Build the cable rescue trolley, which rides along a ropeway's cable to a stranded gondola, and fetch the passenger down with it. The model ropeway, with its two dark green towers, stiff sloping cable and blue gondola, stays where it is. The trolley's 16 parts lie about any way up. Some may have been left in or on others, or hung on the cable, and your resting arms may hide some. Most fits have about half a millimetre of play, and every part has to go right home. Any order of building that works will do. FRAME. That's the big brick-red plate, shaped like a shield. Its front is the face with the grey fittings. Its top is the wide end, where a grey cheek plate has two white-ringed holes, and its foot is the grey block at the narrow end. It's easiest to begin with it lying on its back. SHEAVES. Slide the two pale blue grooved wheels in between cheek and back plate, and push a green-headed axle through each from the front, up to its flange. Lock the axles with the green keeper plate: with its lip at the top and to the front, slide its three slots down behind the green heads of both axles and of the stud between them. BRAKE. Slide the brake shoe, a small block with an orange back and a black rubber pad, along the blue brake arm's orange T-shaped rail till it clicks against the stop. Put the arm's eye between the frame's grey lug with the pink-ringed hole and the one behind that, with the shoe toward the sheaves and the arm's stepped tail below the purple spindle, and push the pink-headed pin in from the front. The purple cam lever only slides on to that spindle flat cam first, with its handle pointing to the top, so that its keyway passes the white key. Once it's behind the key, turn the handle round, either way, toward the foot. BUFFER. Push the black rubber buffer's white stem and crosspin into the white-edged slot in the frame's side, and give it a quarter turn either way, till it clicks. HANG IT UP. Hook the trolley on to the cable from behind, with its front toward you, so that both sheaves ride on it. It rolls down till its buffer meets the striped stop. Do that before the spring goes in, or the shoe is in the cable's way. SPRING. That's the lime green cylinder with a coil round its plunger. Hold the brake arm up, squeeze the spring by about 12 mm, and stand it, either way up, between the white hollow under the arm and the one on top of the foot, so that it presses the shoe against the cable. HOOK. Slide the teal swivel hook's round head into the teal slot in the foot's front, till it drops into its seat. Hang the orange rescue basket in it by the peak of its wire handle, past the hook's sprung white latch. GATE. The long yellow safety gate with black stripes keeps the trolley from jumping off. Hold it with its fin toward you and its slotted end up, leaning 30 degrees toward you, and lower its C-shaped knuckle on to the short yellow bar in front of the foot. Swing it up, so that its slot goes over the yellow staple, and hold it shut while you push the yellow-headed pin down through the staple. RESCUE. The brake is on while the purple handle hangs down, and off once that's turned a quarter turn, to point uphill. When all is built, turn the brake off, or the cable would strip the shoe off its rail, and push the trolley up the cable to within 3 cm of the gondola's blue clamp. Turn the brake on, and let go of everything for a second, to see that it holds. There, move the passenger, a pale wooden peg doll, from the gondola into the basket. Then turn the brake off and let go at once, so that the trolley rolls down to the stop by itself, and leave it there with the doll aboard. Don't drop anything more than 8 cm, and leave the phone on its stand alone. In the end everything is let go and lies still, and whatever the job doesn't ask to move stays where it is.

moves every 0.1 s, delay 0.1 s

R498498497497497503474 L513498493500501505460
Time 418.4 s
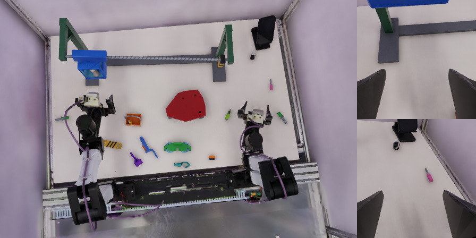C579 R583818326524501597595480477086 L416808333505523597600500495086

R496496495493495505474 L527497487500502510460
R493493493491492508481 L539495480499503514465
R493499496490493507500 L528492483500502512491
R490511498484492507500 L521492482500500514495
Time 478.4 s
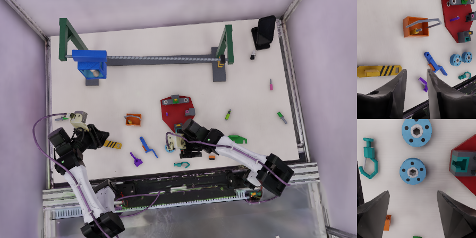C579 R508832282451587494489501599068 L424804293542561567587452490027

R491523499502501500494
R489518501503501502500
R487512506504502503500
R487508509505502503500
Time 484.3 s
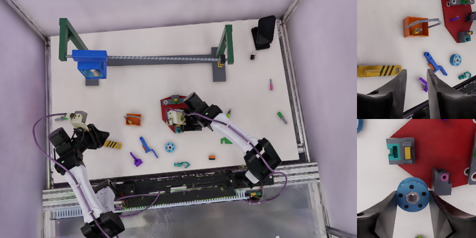C579 R510830310455589501493495600045 L424804293542561567587452490027

R516512526495498496490
R516512526495498496490
R517511534495499496490
R516513527495499496490
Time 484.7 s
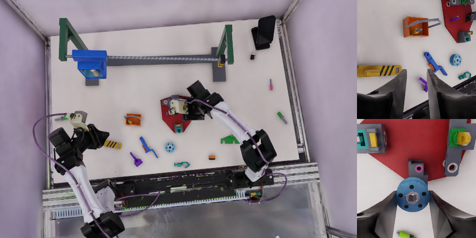C579 R513830323457590502492494600045 L424804293542561567587452490027

R517514525494499496490
R515514522494499496490
R514513524494499496490
R514514520494499496490
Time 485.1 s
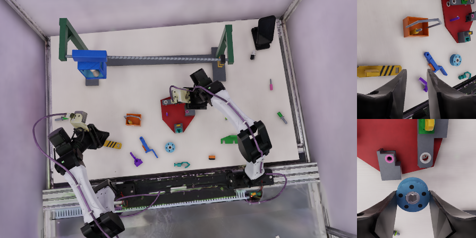C579 R516831332459591502492494599045 L424804293542561567587452490027

R511518510494499496490
R505522501494499497490
R501525495494500497490
R499525495495500498490
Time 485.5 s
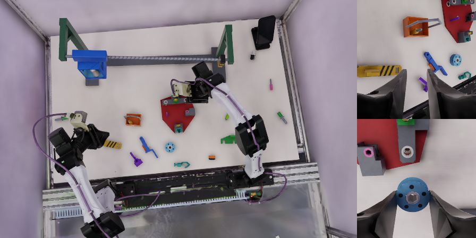C579 R518832338460592501491495600045 L424804293542561567587452490027

R498524495495500498490
R497524496496500499490
R497525495496501498490
R497526495496501498490
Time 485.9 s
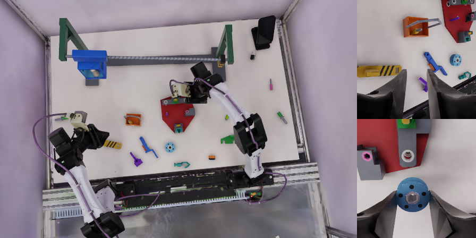C579 R516835338460592500490495599045 L424804293542561567587452490027

R498526493495501498490
R501525493495502498490
R504523492494502498490
R505522492494502497490
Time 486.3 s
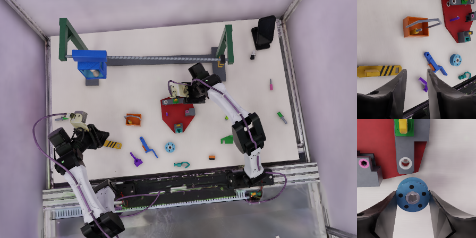C579 R515836338460592501489494599045 L424804293542561567587452490027

R505521492494502497490
R505521492494502497490
R505519492494502498490
R504512494496502498490
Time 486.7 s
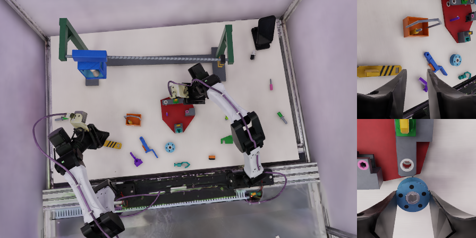C579 R515839337461592499490497599045 L424804293542561567587452490027

R502504498
R500498501
R500497501
R500498501
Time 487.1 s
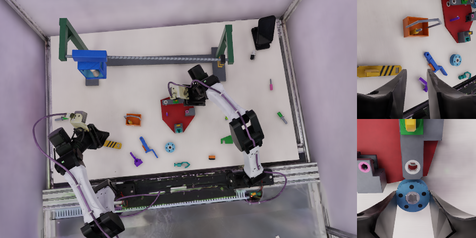C579 R516842336463593496491500600045 L424804293542561567587452490027

R500498501
R500498501
R500498501
R500498501
R500498501
R500498501
R500498501
R500498501
R500498501
R500498501
R500498501
R500498501
R500498501
R500498501
R499500501
R499501501
R498502501502500501490
R498504502
R498504501
R499503499
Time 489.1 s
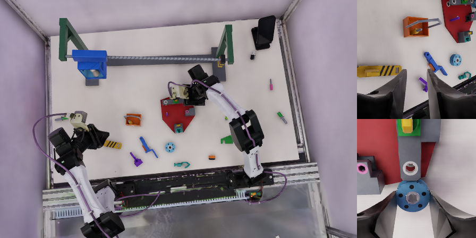C579 R515842337462592498491499600045 L424804293542561567587452490027

R500502498
R500503497
R498502497500500501490
R494502497500500503490
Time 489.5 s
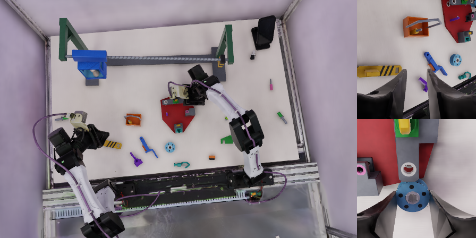C579 R515842337461592498491498600045 L424804293542561567587452490027

R493501497499500504490
R491500497499500506490
R489500498499500509490
R490500497498500508490
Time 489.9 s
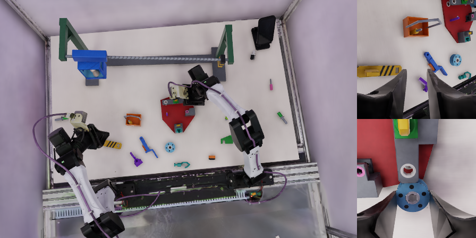C579 R515843337460592499492497600045 L424804293542561567587452490027

R491500497498500507490
R493500497498500506490
R495500496498500504490
R496500496498500503490
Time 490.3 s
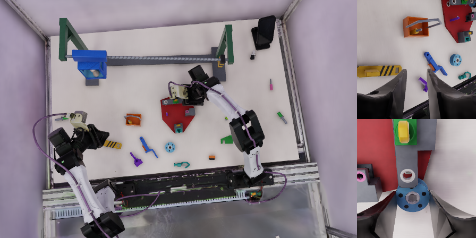C579 R513843337457590499491497600045 L424804293542561567587452490027

R496500496498500503490
R498500497498500503490
R499500498
R499499498
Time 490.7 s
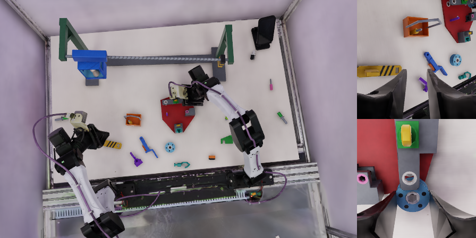C579 R512843337455589498491498600045 L424804293542561567587452490027

hold
hold
hold
hold
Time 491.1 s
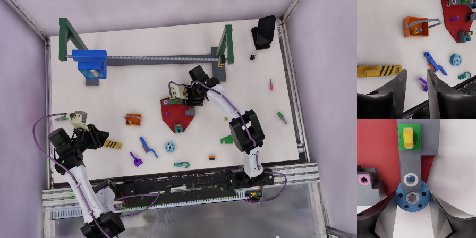C579 R512843336453588497491499600045 L424804293542561567587452490027

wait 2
R498500500499500501508
R494501500497501503500
R490501499497500503500
R488501499498500503500
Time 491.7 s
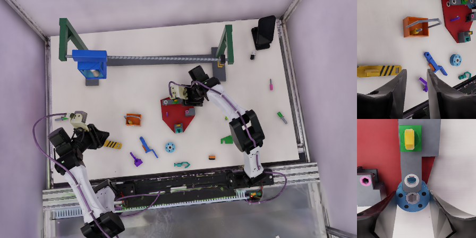C579 R511843336452588496492500600045 L424804293542561567587452490027

R487501500
R488502502
R485502502
R482502502
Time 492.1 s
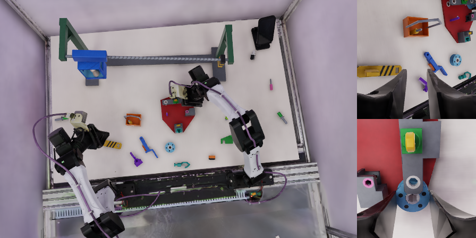C579 R511842335452587496493501600046 L424804293542561567587452490027

R480502502
R480502503
R484504503
R487505504
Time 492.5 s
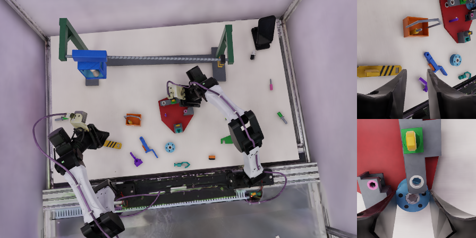C579 R508842335451587496493501600046 L424804293542561567587452490027

R489505504
R489504504
R489505504
R489505504
R490504503
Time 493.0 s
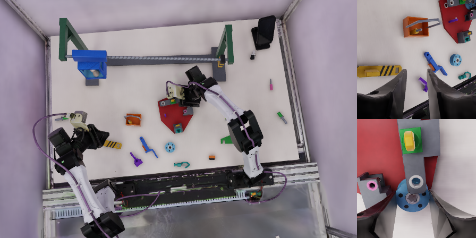C579 R507842335451587496493501600046 L424804293542561567587452490027

R494502501
R497501501
R501501502
R502501502
